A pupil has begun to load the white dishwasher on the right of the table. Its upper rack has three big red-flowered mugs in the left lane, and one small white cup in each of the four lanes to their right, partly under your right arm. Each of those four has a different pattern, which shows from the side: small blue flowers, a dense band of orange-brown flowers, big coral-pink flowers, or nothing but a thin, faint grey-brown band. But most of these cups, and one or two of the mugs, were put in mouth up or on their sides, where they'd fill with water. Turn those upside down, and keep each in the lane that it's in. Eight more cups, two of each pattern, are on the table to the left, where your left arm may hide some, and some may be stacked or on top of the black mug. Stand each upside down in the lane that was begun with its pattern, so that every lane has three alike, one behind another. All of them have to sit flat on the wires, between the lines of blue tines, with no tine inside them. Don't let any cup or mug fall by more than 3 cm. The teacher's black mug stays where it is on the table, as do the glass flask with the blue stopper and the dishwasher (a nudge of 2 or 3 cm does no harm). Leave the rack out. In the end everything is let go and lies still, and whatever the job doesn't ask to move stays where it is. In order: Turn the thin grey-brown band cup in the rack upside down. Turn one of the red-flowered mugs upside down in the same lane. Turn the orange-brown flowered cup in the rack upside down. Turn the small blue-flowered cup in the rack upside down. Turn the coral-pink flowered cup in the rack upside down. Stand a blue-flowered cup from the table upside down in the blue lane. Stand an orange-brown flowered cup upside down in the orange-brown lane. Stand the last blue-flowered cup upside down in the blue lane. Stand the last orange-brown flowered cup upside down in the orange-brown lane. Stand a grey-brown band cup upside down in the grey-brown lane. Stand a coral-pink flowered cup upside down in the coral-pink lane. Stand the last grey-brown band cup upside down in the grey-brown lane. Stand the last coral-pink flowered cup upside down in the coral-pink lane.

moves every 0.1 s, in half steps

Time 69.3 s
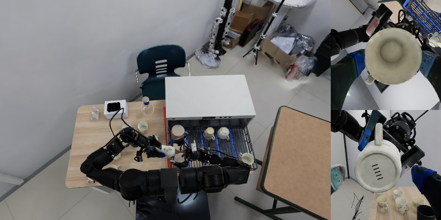C560 R498734324409458497496502600078e583730296 L495735323585544471492565575065e414716300

R500500500502500500460
R500500500500500500460
R500500500500500500460
R500500500500500500460
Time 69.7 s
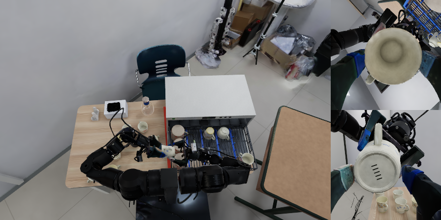C560 R498734324409458497496501600059e583730296 L495735323585544471492565575065e414716300

R500500500500500500460
hold
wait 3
L500500500500500500528
L500500502500500500528
